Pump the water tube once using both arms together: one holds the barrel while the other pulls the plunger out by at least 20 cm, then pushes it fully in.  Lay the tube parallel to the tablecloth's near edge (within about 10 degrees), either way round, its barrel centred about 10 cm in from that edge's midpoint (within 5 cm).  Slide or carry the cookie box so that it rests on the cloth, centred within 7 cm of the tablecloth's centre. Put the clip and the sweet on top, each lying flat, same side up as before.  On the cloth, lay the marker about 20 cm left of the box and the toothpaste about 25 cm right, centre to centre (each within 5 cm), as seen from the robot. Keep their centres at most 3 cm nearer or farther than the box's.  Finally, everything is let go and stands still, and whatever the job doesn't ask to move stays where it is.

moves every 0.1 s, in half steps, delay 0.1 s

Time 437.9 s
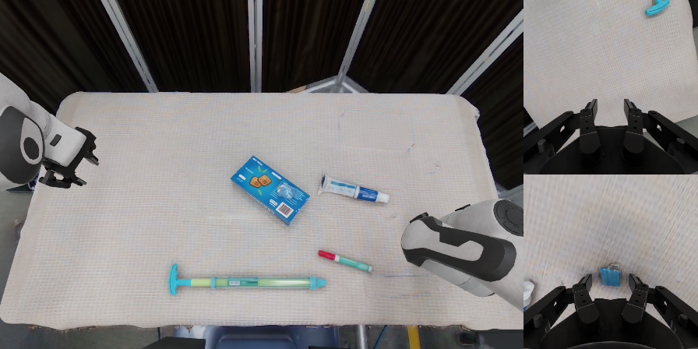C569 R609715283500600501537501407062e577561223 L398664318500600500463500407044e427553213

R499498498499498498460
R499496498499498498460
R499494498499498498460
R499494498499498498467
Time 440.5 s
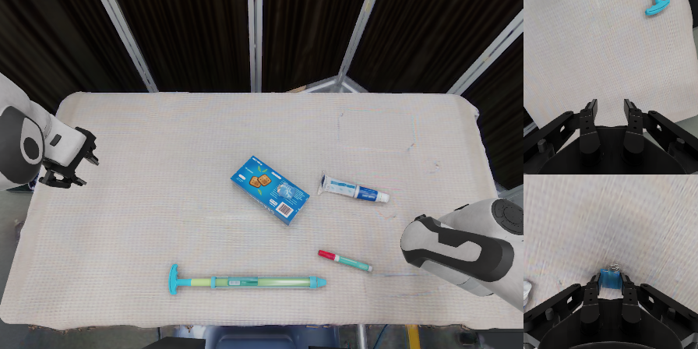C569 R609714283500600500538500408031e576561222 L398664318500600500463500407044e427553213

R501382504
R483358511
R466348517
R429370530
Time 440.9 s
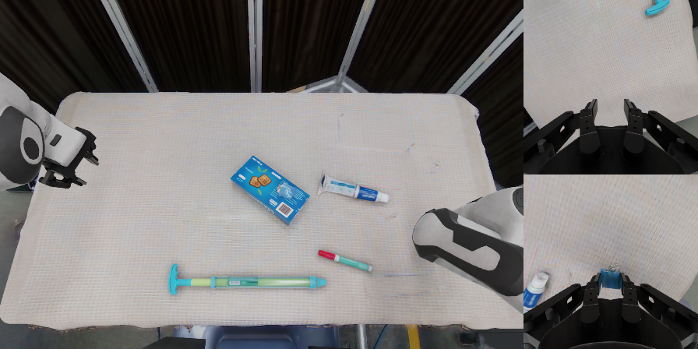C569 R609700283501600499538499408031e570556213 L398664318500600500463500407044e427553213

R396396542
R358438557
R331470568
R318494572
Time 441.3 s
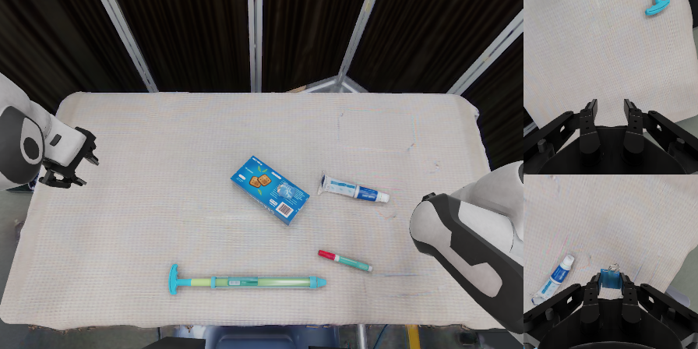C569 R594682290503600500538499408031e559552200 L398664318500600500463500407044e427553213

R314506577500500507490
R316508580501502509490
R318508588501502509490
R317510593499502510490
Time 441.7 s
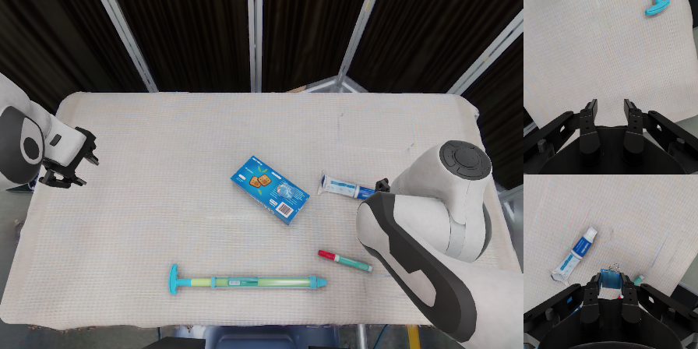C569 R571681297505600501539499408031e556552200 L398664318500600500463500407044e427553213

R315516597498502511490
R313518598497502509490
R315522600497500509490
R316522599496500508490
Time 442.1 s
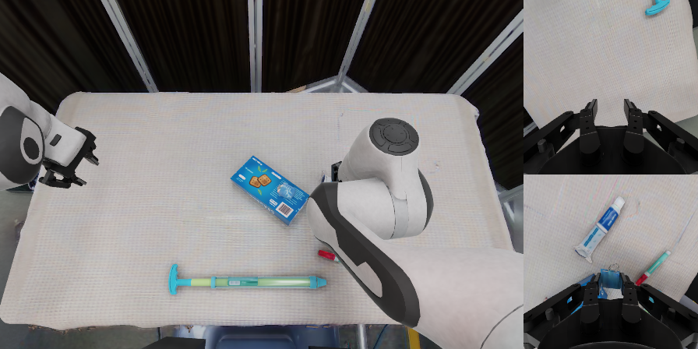C569 R546680307504600502538501408031e554553207 L398664318500600500463500407044e427553213

R316524599496500508490
R320526597496500508490
R322528593494500506490
R340536584494500506490
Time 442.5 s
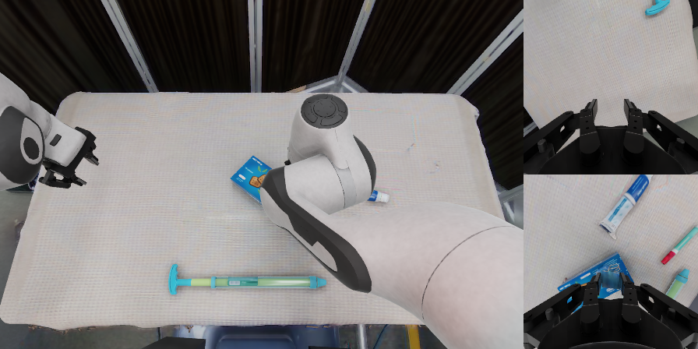C569 R521680318503600503538501408031e552557219 L398664318500600500463500407044e427553213

R355544578494500506490
R382556565494500506490
R403566556494500506490
R429572544496500505490
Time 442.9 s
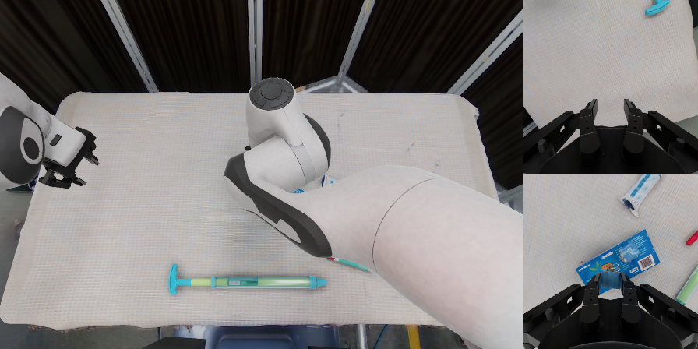C569 R503683326502600502538501408031e549563231 L398664318500600500463500407044e427553213

R448574534
R462570525
R469564523
R471556521
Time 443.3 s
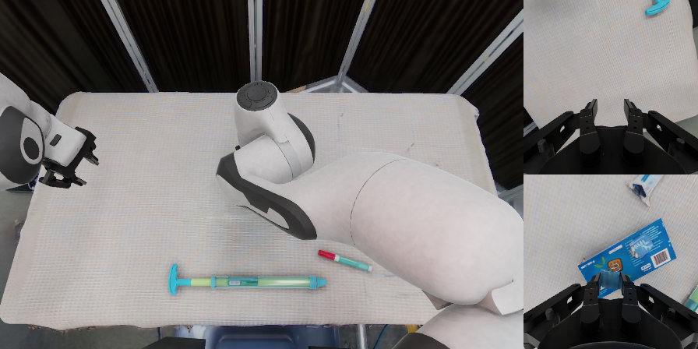C569 R498691329502600500538499408031e547568239 L398664318500600500463500407044e427553213

R472550519
R472544519
R472542519
R472536519
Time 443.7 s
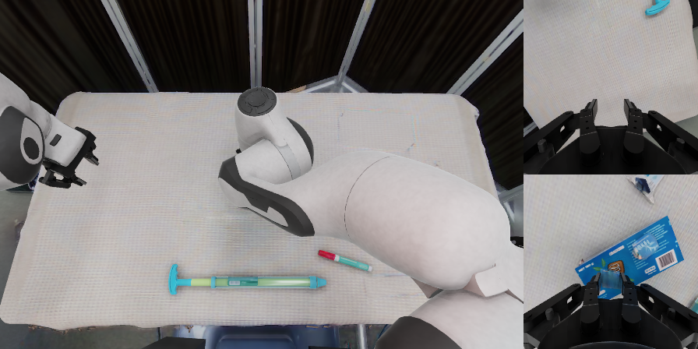C569 R499695329502600500538499408031e547570241 L398664318500600500463500407044e427553213

R472530519
R472526519
R470524517
R474522515
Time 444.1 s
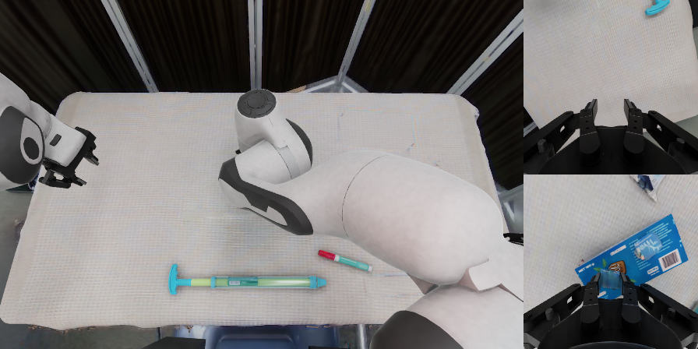C569 R498697329502600500538500408031e547571242 L398664318500600500463500407044e427553213

R482518509
R492510505
hold
R503494501
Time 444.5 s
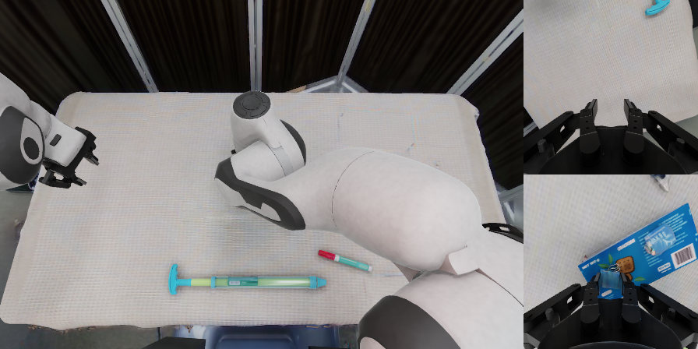C569 R494700331500600500538500408031e545574245 L398664318500600500463500407044e427553213

R504492499
R502492496
R504494495
R503494493
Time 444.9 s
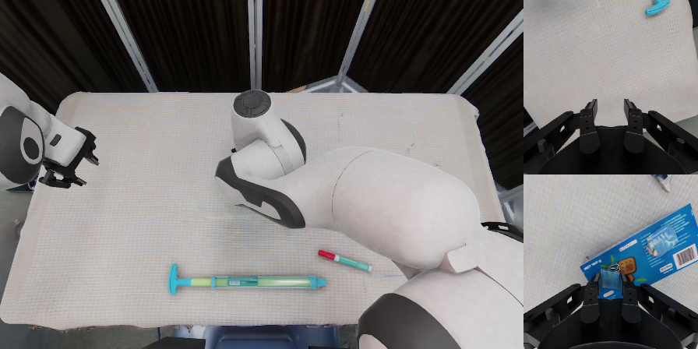C569 R494700332500600501538500407030e545574245 L398664318500600500463500407044e427553213

R503494493
R503494493
R503494493
R503496493
R504496492
R504498492
R504500492
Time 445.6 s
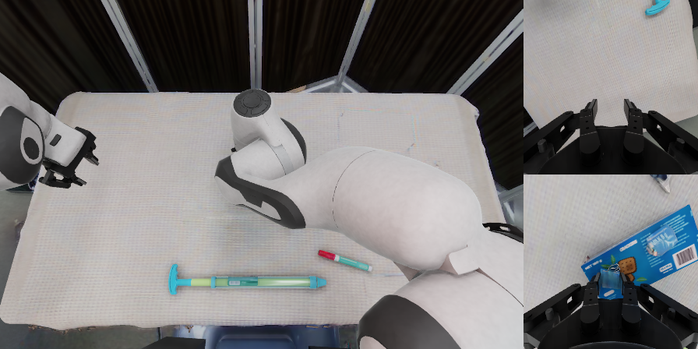C569 R494699332500600501538501408030e545574245 L398664318500600500463500407044e427553213

R503500493
R502500496
hold
hold
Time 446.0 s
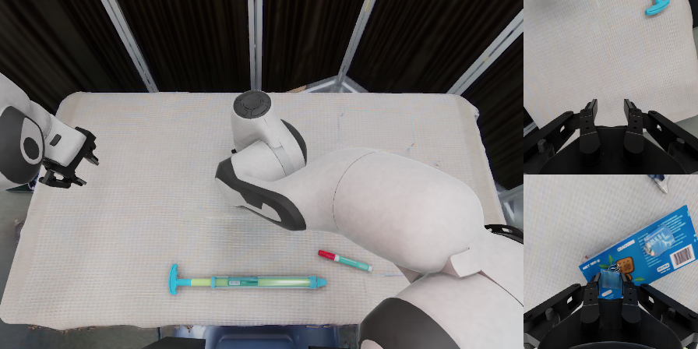C569 R495699331501600501538500408030e545574244 L398664318500600500463500407044e427553213

hold
R500500500498500501522
R500500500498500501522
R500500500498500501522
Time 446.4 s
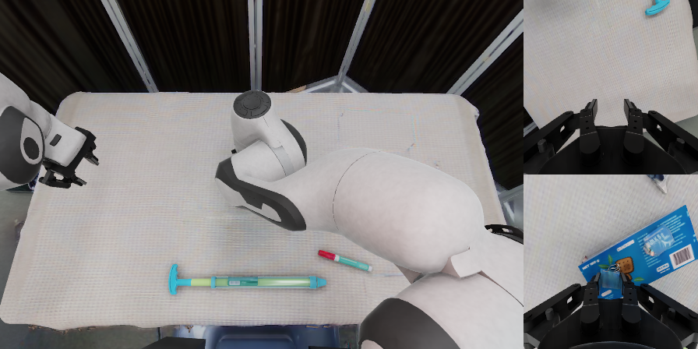C569 R495699331501600501538500408033e545574244 L398664318500600500463500407044e427553213

R498500501498500501516
R498500501498500501505
hold
R497500502
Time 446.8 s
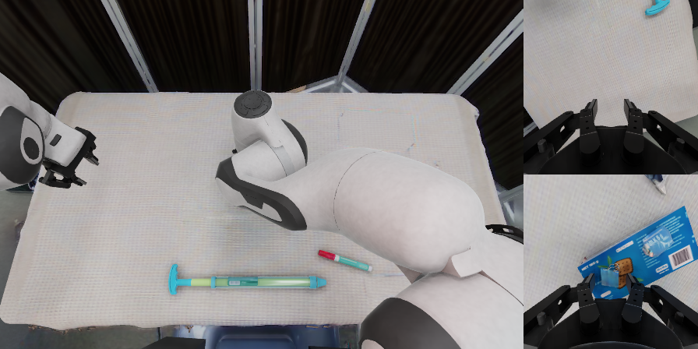C569 R495700331501600500538500408052e546574244 L398664318500600500463500407044e427553213

R497500502
R497500502
R497500502
R497500502
R497500502
R497482502
R497466502
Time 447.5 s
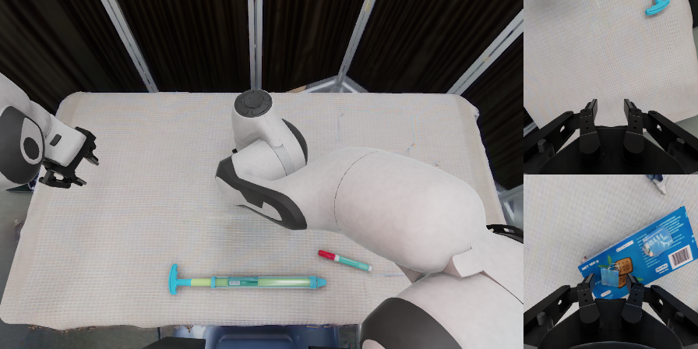C569 R495699331501600500538500408052e546573244 L398664318500600500463500407044e427553213

R509450492
R520438482
R551442454502508499500
R576454426502516499500
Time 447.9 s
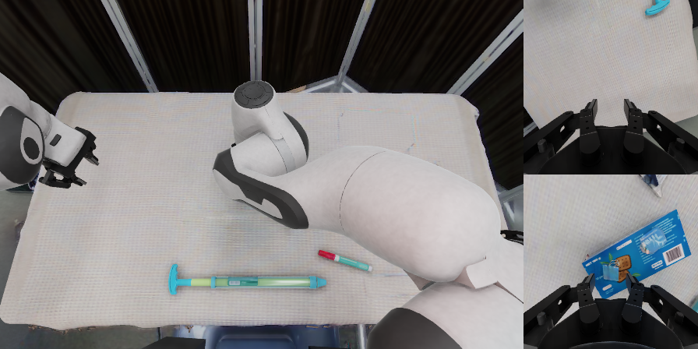C569 R495693331500600499538499407052e547571241 L398664318500600500463500407044e427553213

R607476394503528498500
R626490372503534498500
R636502361505542497500
R639506358505546497500
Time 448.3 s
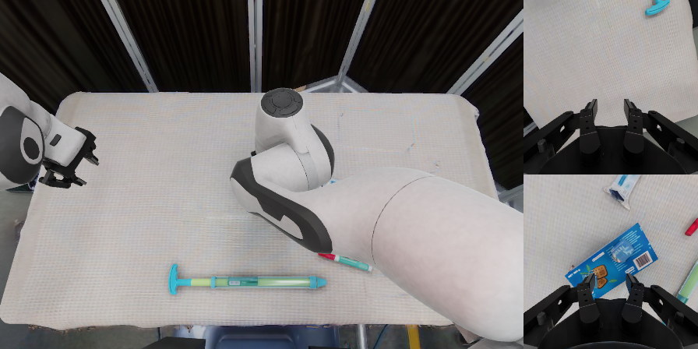C569 R508689320499600497527498404052e550563230 L398664318500600500463500407044e427553213

R638508360507550496500
R638506364507552496500
R635504366508552495500
R634504369509552496500
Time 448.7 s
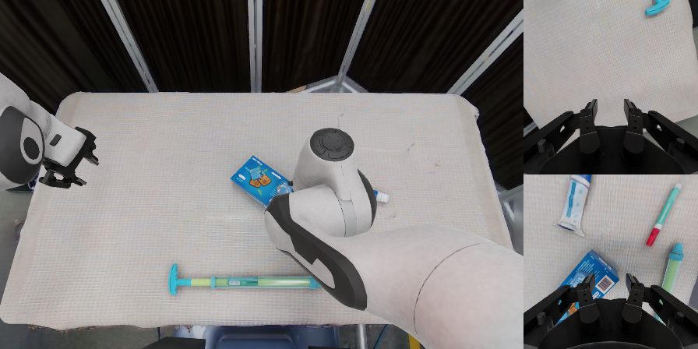C569 R528691300499600496504496400052e552555214 L398664318500600500463500407044e427553213

R627502376509548496500
R620502381509544496500
R603500399509536496500
R587498414509530496500
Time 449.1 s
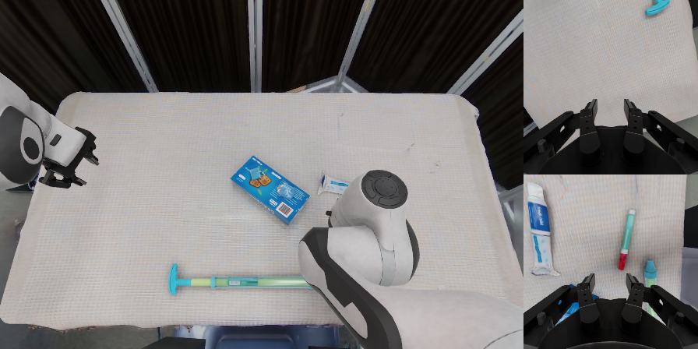C569 R546693283499600496482496402052e552552199 L398664318500600500463500407044e427553213

R565496436508522497500
R549496451509516499500
R529496471509510499500
R516496485509506499500
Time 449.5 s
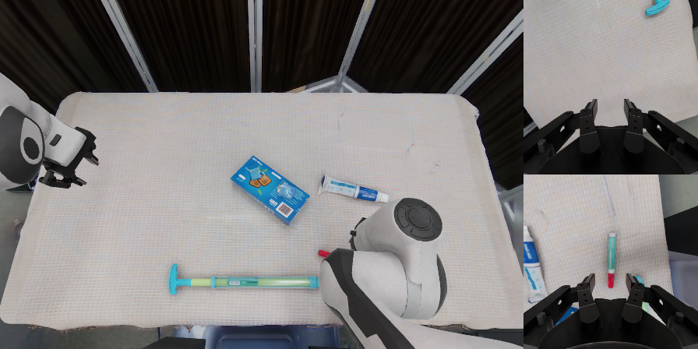C569 R556693273500600497471497404052e552551190 L398664318500600500463500407044e427553213

R509498492506504498500
R505498497506502498500
R506498498506502498500
R506498498506502498500
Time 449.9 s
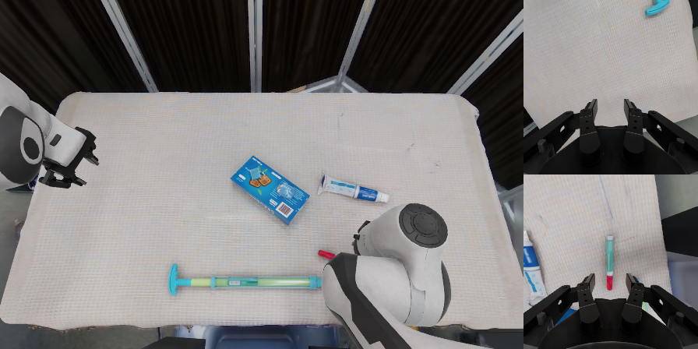C569 R557693272500600497470497404052e552551187 L398664318500600500463500407044e427553213

R505498497
R504498495
R502498496
hold
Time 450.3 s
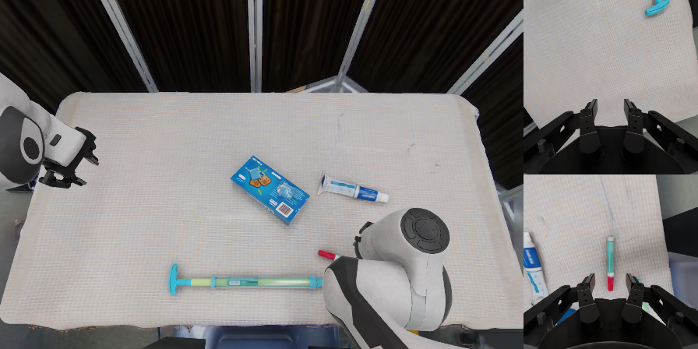C569 R557693272500600499470500405052e552551187 L398664318500600500463500407044e427553213

hold
hold
R497500502
R497502502
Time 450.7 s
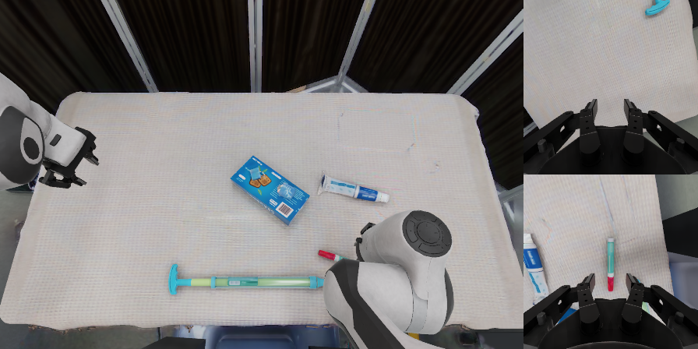C569 R558692271501600500470500405052e551551186 L398664318500600500463500407044e427553213

R497502502
R497520502
R495540503
R496570501
R493598500
R493606500494498502500
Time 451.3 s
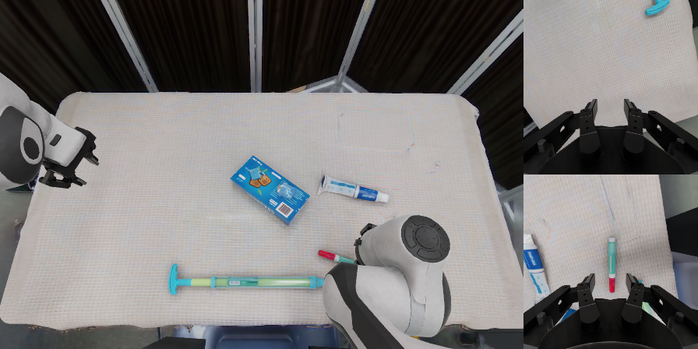C569 R558695272501600503469503405052e552551189 L398664318500600500463500407044e427553213

R491606501492498503500
R493590504492498503500
R497576507494498502500
R500558512
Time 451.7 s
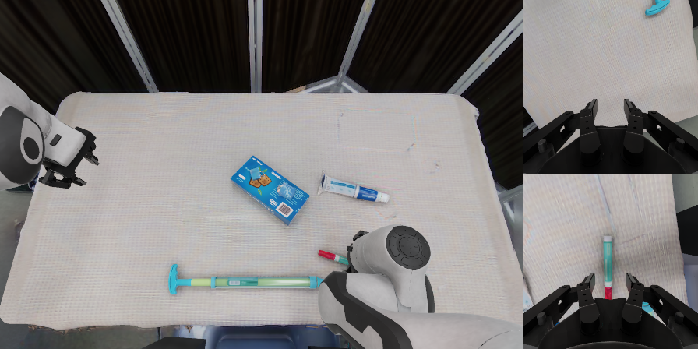C569 R557707270501600502469502405052e555553204 L398664318500600500463500407044e427553213

R503546515
R504534517
R505526516
R505520516
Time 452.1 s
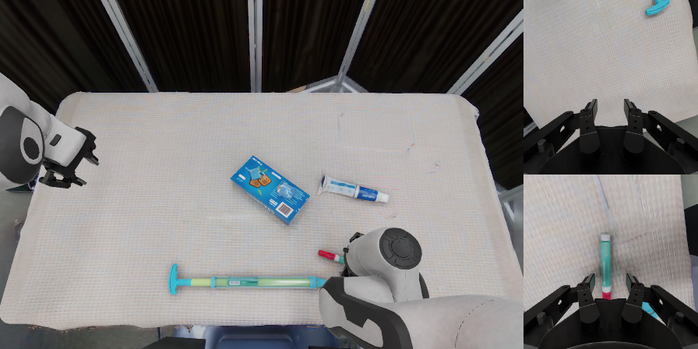C569 R556712270501600501469501405052e557554211 L398664318500600500463500407044e427553213

R504518514
R503516512
R503516512
R502516511496498501460
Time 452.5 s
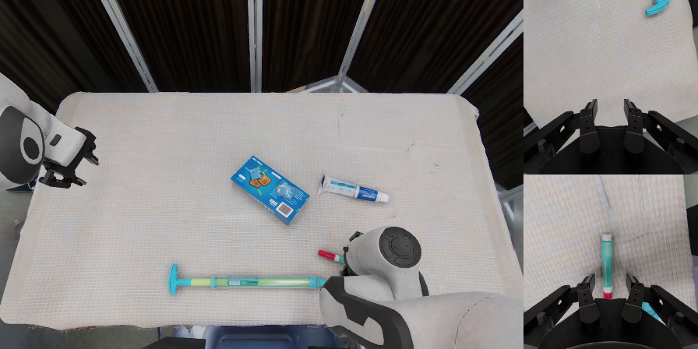C569 R557712270501600501469502405052e557555213 L398664318500600500463500407044e427553213

R503516508496500501460
R501512504498500501460
R500506500498500501463
R500500500500500500477
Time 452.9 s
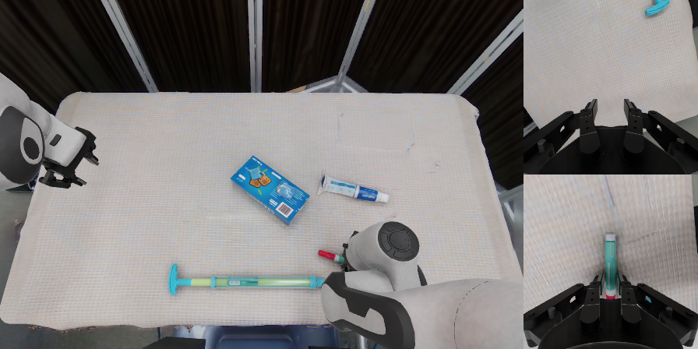C569 R557714272500600500469500405020e559556216 L398664318500600500463500407044e427553213

R498492494500498500484
R498492494500498500484
R498490494500498500484
R498490494
R498492494
R498492494
R498492494
R498492494
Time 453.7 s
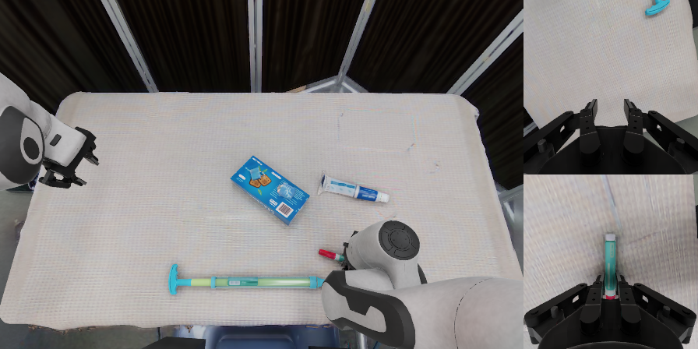C569 R557715272500600500469500405016e559556217 L398664318500600500463500407044e427553213

R498492494
R500492493
R501492494
R501492494
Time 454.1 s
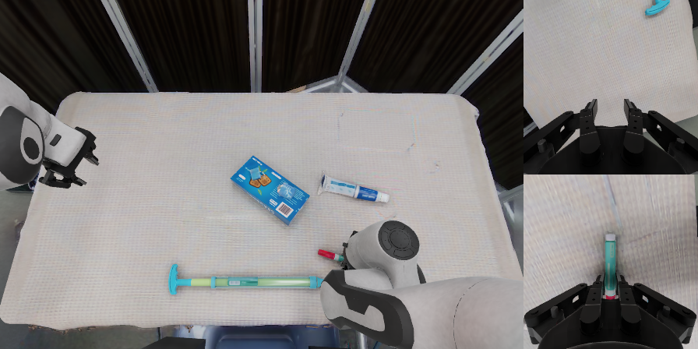C569 R557715272500600500470500405016e559556217 L398664318500600500463500407044e427553213

R501492494
R502492496
R502494496
R501496497
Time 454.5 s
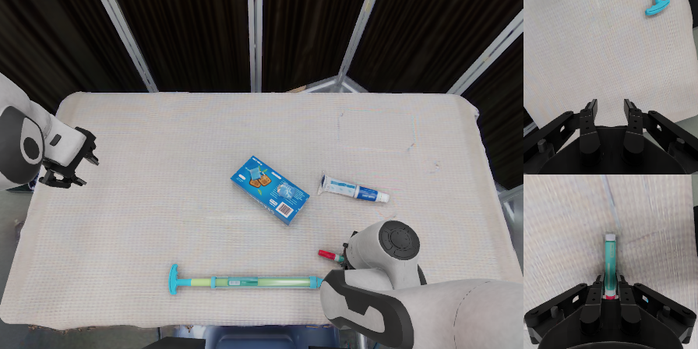C569 R557714272500600499470499405016e559556216 L398664318500600500463500407044e427553213

hold
hold
hold
hold
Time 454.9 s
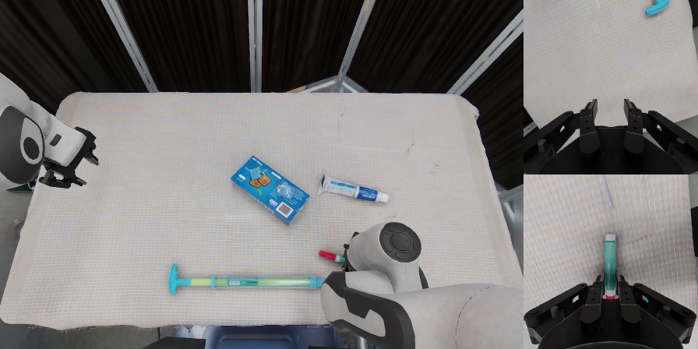C569 R557713271500600500470500405016e558555214 L398664318500600500463500407044e427553213

hold
R498482501
R498464501
R497426502
R497394507
R480378518
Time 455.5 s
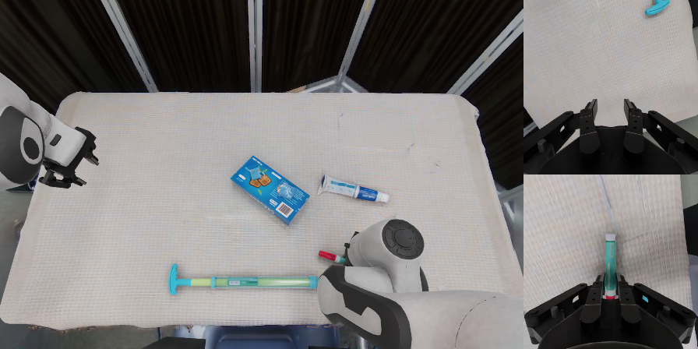C569 R556709271499600498469498405016e556554208 L398664318500600500463500407044e427553213

R460372526505500497490
R420392543505498497490
R390416558
R361452572
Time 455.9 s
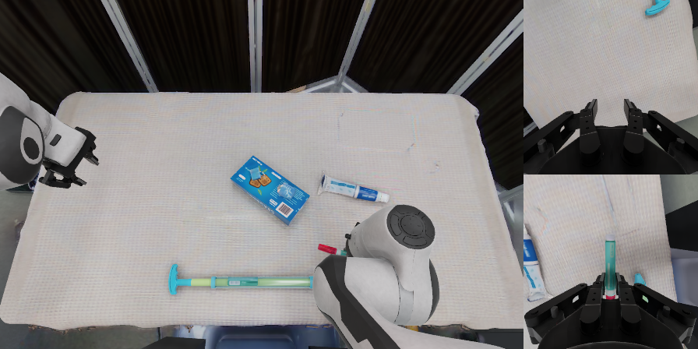C569 R551692274501600499471500404016e550551189 L398664318500600500463500407044e427553213

R343480581
R336500589498504504490
R332514594495504503490
R335522599493504504490
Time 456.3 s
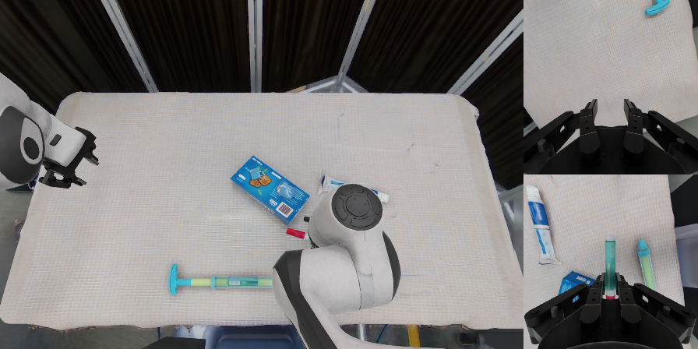C569 R529685283502600503471503404016e548552190 L398664318500600500463500407044e427553213

R336526603492504503490
R335528606492504503490
R336528607494502502490
R334528609494502502490
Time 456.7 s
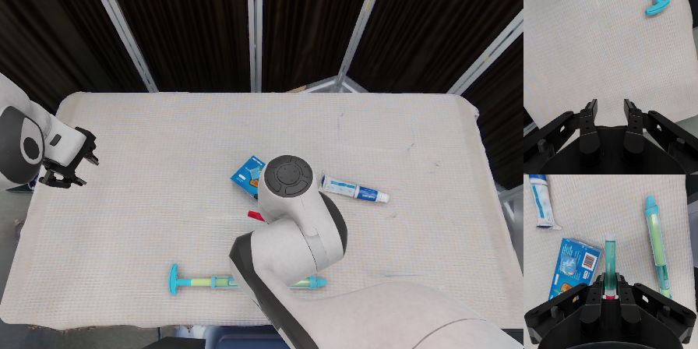C569 R506684294501600502471502404016e547554206 L398664318500600500463500407044e427553213

R334528609
R334530609
R338532611
R352544609
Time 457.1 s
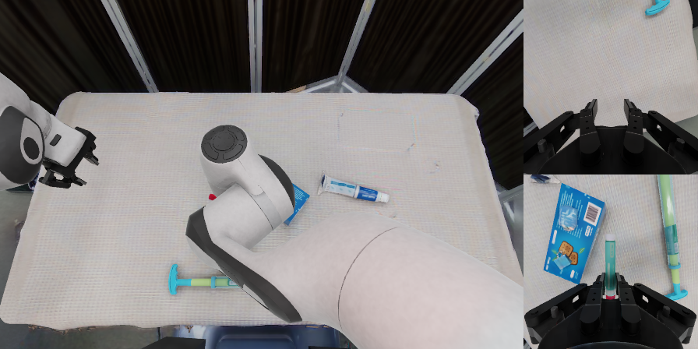C569 R481684305499600500472500404016e544560225 L398664318500600500463500407044e427553213

R363558609499506496490
R392578597499506496490
R413594586501506494490
R446604571501506494490
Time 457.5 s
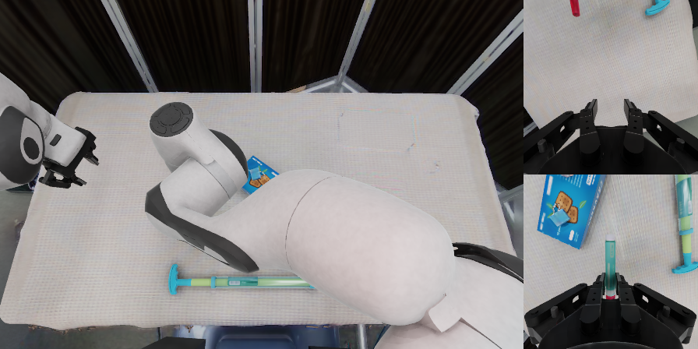C569 R460687314498600499472498404016e537571239 L398664318500600500463500407044e427553213

R469606559503506493490
R489598548504504492490
R496588541506504494490
R500576536507504496490
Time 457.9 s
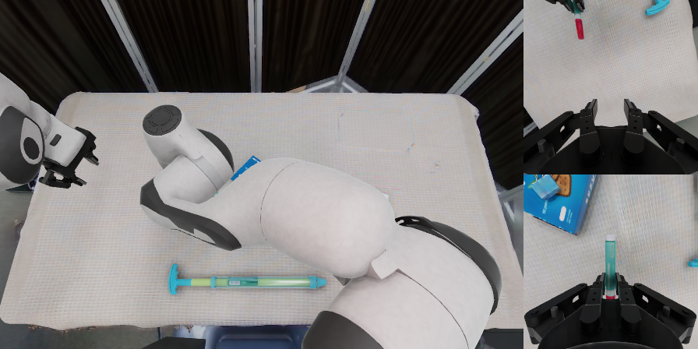C569 R454698318498600497471496404016e532580247 L398664318500600500463500407044e427553213

R501568535508504495490
R503562534508504495490
R500558533508504495490
R499556532508504495490
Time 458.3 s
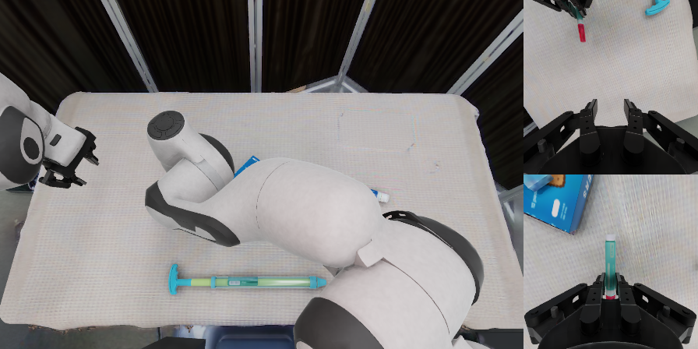C569 R454704319499600496471496404016e531584249 L398664318500600500463500407044e427553213

R499554532508504495490
R501548531509504496490
R502544532509504496490
R504538531509504496490
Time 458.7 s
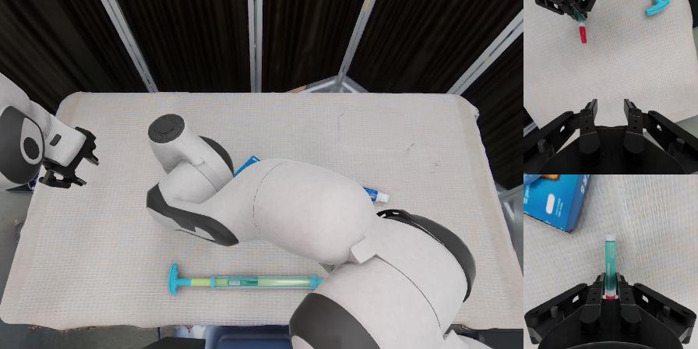C569 R454706319499600496471496404016e530585250 L398664318500600500463500407044e427553213

R504536531508504495490
R504534528508504495490
R504534528508504495490
R502532525505502497490
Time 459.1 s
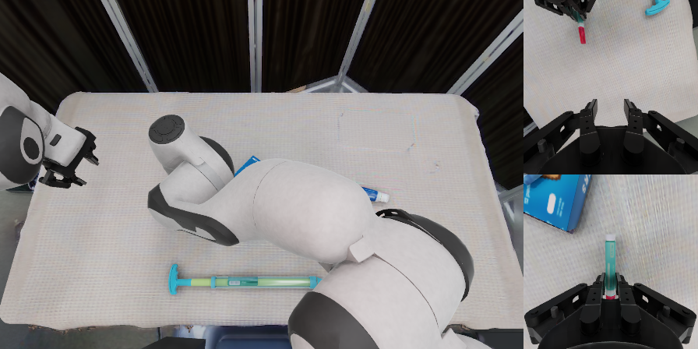C569 R454707320499600498470498405016e530586250 L398664318500600500463500407044e427553213

R499526517
R498514511
R497502507
R499494503
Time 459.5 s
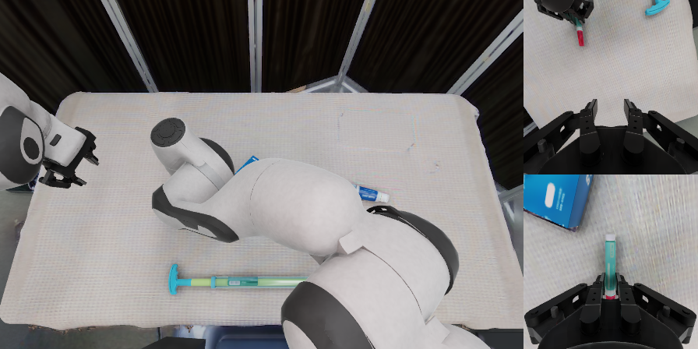C569 R454712322500600499469499405016e528589252 L398664318500600500463500407044e427553213

R502490499
R502492496
R506494494
R506494494
